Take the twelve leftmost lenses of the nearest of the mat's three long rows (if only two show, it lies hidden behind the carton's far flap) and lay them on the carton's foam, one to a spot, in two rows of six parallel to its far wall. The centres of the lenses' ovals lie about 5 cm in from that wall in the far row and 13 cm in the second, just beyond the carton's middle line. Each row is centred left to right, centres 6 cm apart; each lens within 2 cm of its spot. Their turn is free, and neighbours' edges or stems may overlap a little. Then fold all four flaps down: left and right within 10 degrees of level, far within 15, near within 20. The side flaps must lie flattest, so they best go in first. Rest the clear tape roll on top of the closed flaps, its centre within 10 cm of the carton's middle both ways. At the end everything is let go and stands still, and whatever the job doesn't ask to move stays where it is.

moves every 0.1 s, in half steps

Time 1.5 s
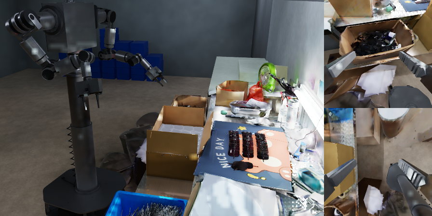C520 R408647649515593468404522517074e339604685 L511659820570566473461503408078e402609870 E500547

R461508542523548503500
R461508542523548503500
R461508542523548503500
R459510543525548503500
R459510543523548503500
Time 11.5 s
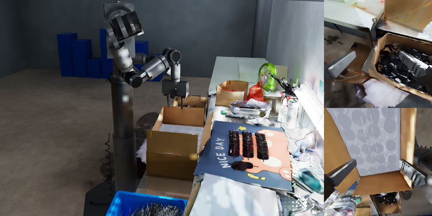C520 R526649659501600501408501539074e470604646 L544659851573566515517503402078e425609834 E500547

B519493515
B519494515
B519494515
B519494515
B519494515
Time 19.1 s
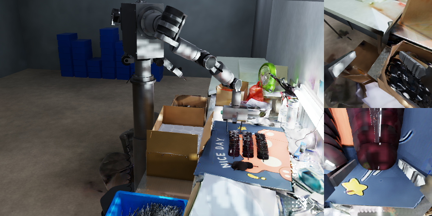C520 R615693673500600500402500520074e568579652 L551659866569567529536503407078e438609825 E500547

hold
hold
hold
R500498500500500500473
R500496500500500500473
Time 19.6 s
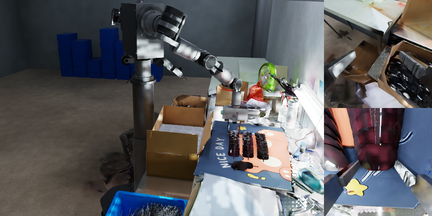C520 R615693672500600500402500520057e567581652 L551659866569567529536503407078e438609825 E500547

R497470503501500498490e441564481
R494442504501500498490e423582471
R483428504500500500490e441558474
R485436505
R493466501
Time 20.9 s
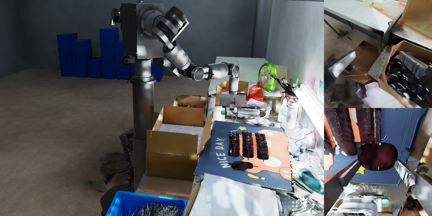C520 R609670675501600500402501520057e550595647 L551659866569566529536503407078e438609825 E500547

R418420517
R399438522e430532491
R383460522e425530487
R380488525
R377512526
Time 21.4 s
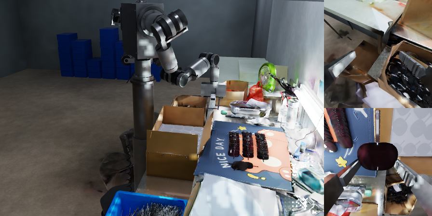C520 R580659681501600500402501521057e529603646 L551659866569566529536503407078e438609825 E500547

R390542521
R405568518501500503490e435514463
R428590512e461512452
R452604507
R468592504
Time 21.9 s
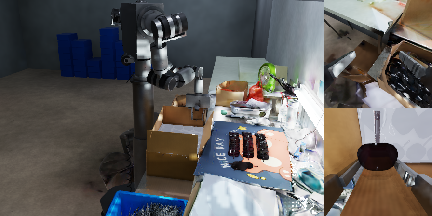C520 R560680685500600501402500521057e514606640 L551659866569566529536503407078e438609825 E500547

R480580503
R491560501e522502478
R498544499e531502476
R501522498500500500514
R501504498500500500511
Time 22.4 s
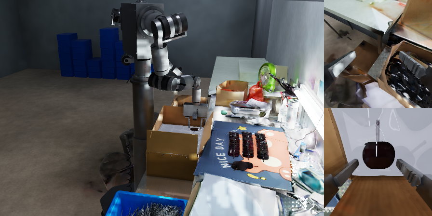C520 R558693685500600501402500521067e517607637 L551659866569566529536503407078e438609825 E500547

hold
hold
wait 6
R501472498
R503444499
R517414494
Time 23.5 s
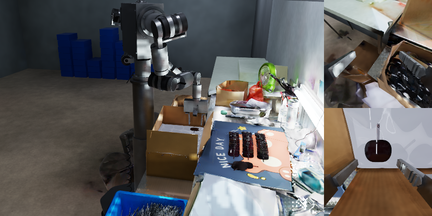C520 R559684685500600501402500520068e518607636 L551659866569566529536503407078e438609825 E500547

R532394489e539498490
R551394486e562494490
R565400478
R588430473
R606458471
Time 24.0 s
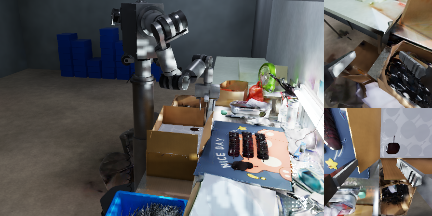C520 R573661681500600501402500520068e531605636 L551659866569566529536503407078e438609825 E500547

R616486469
R618508470e588468484
R605534473e572468486
R597556474
R579572480499502497500
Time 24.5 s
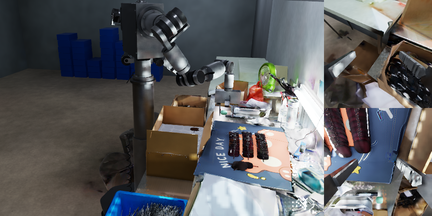C520 R604669672500600500402500520068e552597634 L551659866569566529536503407078e438609825 E500547

R567584484
R549572490
R539556494
R520528499
R506504502
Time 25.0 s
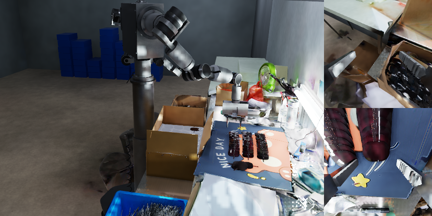C520 R614684669501600500402501521068e560591640 L551659866569567529536503407078e438609825 E500547

hold
hold
R501518496500494500500
R500536494499488502500
R501532498502490501500
R504524501
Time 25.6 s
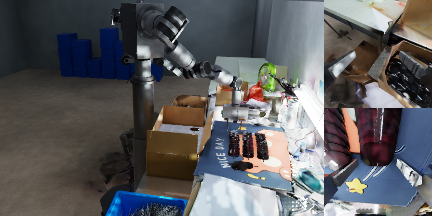C520 R615690668501600500401501514068e561588644 L551659866569567529536503407078e438609825 E500547

R501516498
R499508502
R499504502500498500478e507486516
R502500501500498500478e506490511
R501500498499500502490
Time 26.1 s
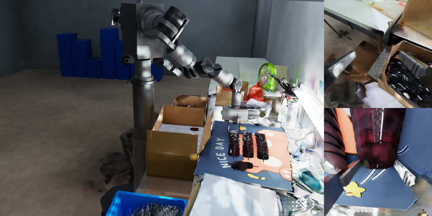C520 R614692668500600501401500513057e563586645 L551659866569567529536503407078e438609825 E500547

R500500500500500500490
R501498503501500498490e495508496
R496472500
R495442502
R491436501e479530466
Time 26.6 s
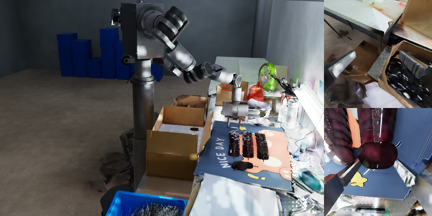C520 R614685670501600501401500514057e562589639 L550659866569567529537503407078e437609825 E500547

R490440498e479522483
R495466502
R497492501
hold
hold
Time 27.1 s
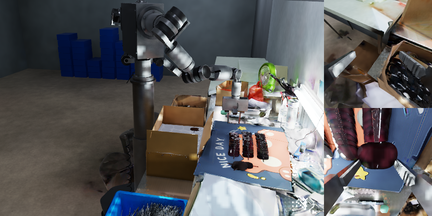C520 R614677670501600501401501514057e559592636 L551659866569567529536503407078e438609825 E500547

hold
hold
hold
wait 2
R481476503
R464450509
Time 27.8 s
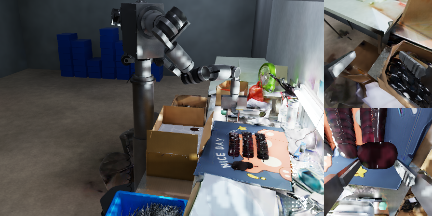C520 R611673671501600501401501513057e557594635 L550659866569566529537503407078e437609825 E500547

R438434516
R415424519499502502490
R397442521
R387460528500504500490
R380486531500506500490
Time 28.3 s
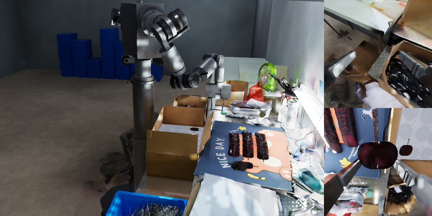C520 R585659677500600501402500517057e542602632 L550659866569566529537503407078e437609825 E500547

R378504530500504500490
R384528526
R387544528499502502490
R401556527
R409568523e446506485
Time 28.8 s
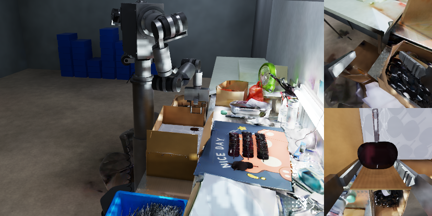C520 R558667684500600501402500520057e522607633 L550659866569566529537503407078e437609825 E500547

R411574522e455504484
R416574522
R435570517
R452568511
R476554505
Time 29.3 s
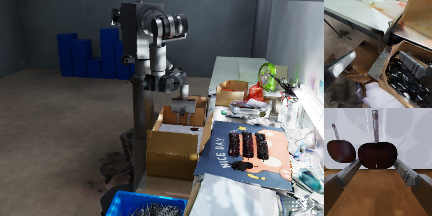C520 R538688689500600501402500520057e512607631 L550659866569566529537503407078e437609825 E500547

R492542503e516500498
R499522502500500500514e519500497
R501504498500500500511
hold
hold
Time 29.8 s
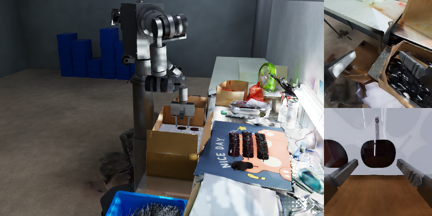C520 R538692690500600501402500520068e514607631 L550659866569566529537503407078e437609825 E500547

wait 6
R504472500
R510444497
R539426488
R571418475
R584418469
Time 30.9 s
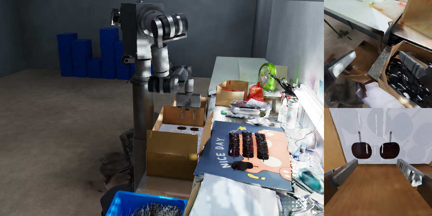C520 R546677687500600501402500520068e518607629 L551659866569566529536503407078e438609825 E500547

R587420470
R594428469
R602438466
R610454467
R617470467501498498500
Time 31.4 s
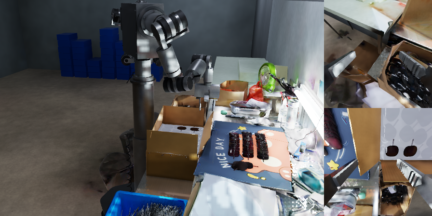C520 R576659677500600501402500519068e538604629 L551659866569566529536503407078e438609825 E500547

R617492467
R617508467
R607536470
R595556473
R578572477
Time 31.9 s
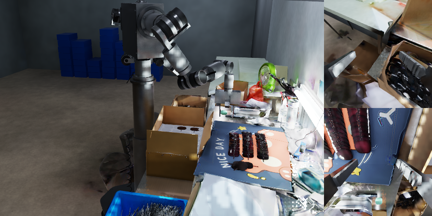C520 R604669669500600500402500519068e554596628 L551659866569566529536503407078e438609825 E500547

R568584482
R549570490
R538556492
R520528497
R504506500
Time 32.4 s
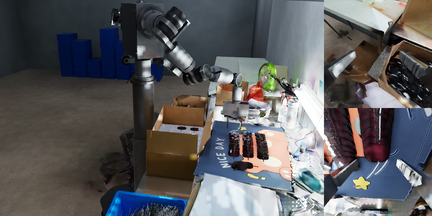C520 R614683665501600500402501519068e560591634 L551659866569567529536503407078e438609825 E500547

hold
hold
hold
R500520500
R501540498
R500534500
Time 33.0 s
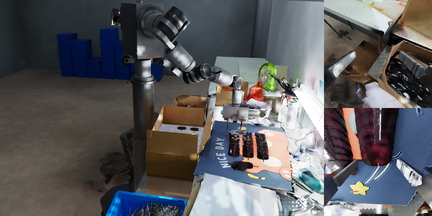C520 R614688665501600500402500519068e561591637 L551659866569567529536503407078e438609825 E500547

R502526501
R502516501
R500508500
R499504502498500499478
R499500502498500499478
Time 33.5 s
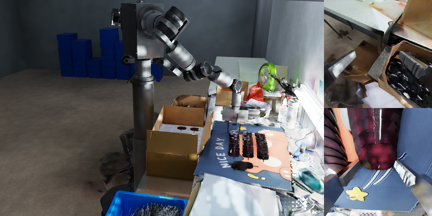C520 R614692665501600500402501519057e561589641 L551659866569567529536503407078e438609825 E500547

R500500500500500500490
R500500500500500500490
R500500500500500500490
R497470501
R494442504
R495436502
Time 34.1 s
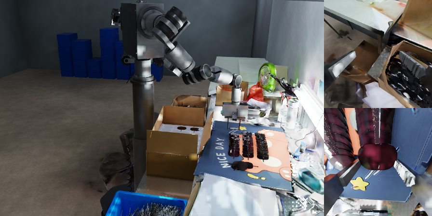C520 R613684667501600500402501519057e560591635 L550659866569567529537503407078e437609825 E500547

R490438498
R497462503
R499494497
hold
hold
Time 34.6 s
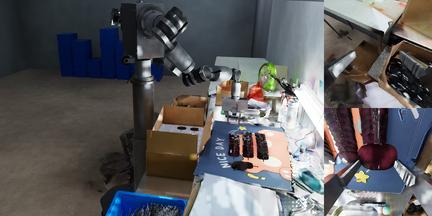C520 R613677667501600500402501518057e559593631 L551659866569567529537503407078e437609825 E500547

hold
R482476501
R464450503
R435436502
R413424506
R393442504
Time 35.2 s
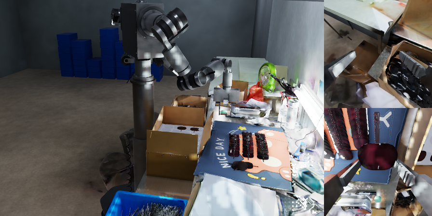C520 R600664669501600500402501519057e553598625 L550659866569566529537503407078e437609825 E500547

R380460508
R377490506
R374510507
R387542506
R402568501
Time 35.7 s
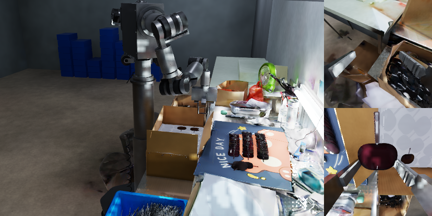C520 R566665671501600500402501519057e530606620 L550659866569566529537503407078e437609825 E500547

R429588499e421512483
R450602497e435506489
R467592497
R477578497
R489558500
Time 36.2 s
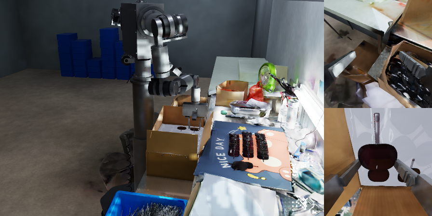C520 R555688670501600500402501519057e518608618 L551659866569566529537503407078e438609825 E500547

R496544499
R498524499502500501514
R500504500502500501511
R500500500
hold
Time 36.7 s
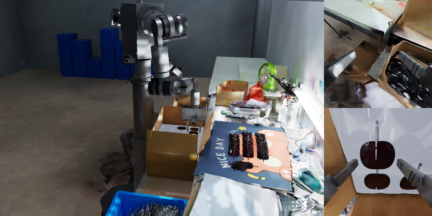C520 R554692670500600501402500519068e518608618 L551659866569566529537503407078e438609825 E500547

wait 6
R503470499
R504442500
R520414499
R534394496
R552394493
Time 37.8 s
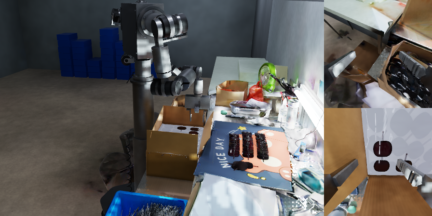C520 R558675670500600501402500519068e521607618 L551659866569566529536503407078e438609825 E500547

R568400493e553494530
R592430490e569488528
R610456488
R620484486
R623508485
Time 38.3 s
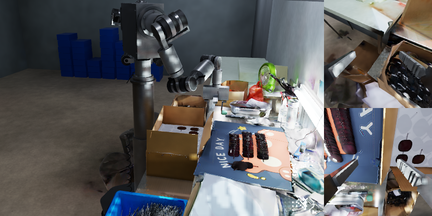C520 R584659666500600501402500519068e540603623 L551659866569566529536503407078e438609825 E500547

R612534485
R598554487
R582574490
R568584493
R551572492
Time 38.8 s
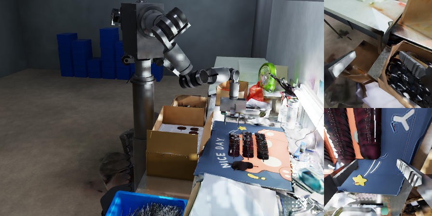C520 R610678662500600500402500519068e555596628 L551659866569567529536503407078e438609825 E500547

R538556498
R522530500
R506504500
hold
hold
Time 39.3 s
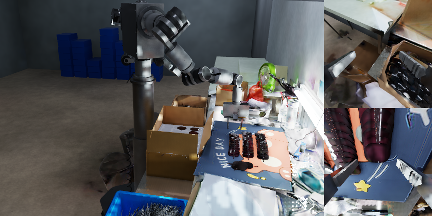C520 R614684662501600500402501519068e559593632 L550659866569567529537503407078e437609825 E500547

hold
R500520500498502499500
R499540502498504499500
R501534503
R501526503
R501516503
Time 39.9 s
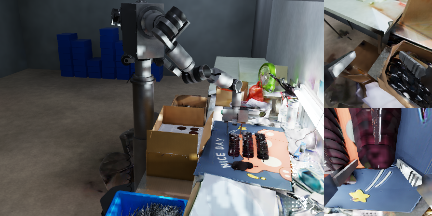C520 R613692662501600499402501521068e560592637 L550659866569567529537503407078e437609825 E500547

R502510501
R500504500500502500478
R500500500500502500478
R500500500500500500490
R502498501500500500490
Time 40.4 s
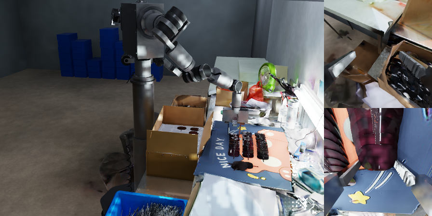C520 R614692662501600499402501521057e560591638 L550659866569567529537503407078e437609825 E500547

R500498500500500500490
R497470503
R494442504
R497434503
R494436500
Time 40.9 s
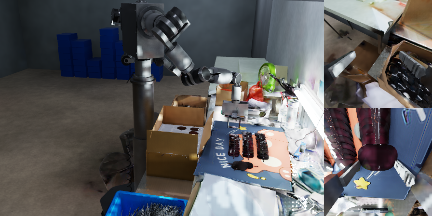C520 R613680664501600500402501521057e558594632 L550659866569567529537503407078e437609825 E500547

R496466500
R498492499
hold
hold
hold
R482474501
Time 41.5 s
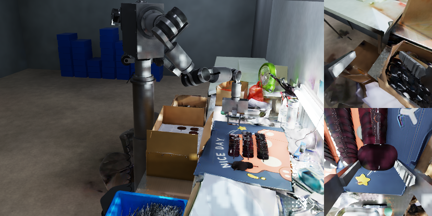C520 R612678664501600500402501521057e558594630 L550659866569567529537503407078e437609825 E500547

R464450505
R437436507
R416422511
R394438511500496500490
R382460515
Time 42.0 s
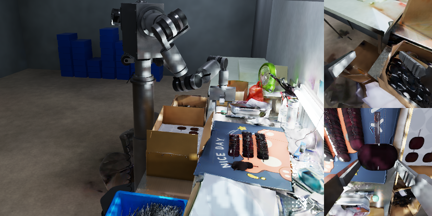C520 R590660667501600500402501520057e545601624 L550659866569566529537503407078e437609825 E500547

R376488514502496501490
R377508515
R379530511
R385542512499496502490
R397558510
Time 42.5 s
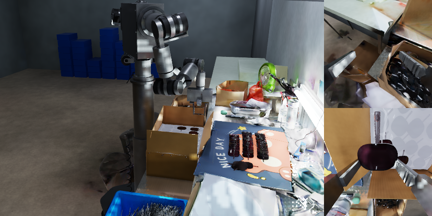C520 R561664671501600501402501518057e524607621 L550659866569566529537503407078e437609825 E500547

R403568510e413504486
R408572508e418498488
R413576508
R431572506
R451566504
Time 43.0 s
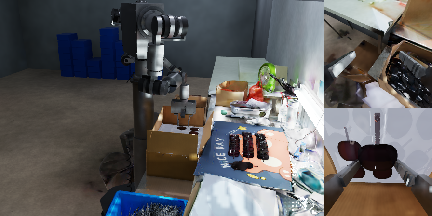C520 R537685674501600501402500518057e505607618 L550659866569566529537503407078e437609825 E500547

R475556503
R493542501
R500522500500500500514
R500504500500500500511
hold
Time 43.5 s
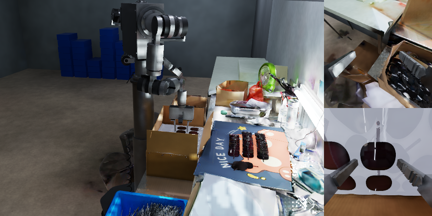C520 R535693674501600501402501517068e504607618 L550659866569566529537503407078e437609825 E500547

hold
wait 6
R504472500
R510444497
R541428491
R572418488
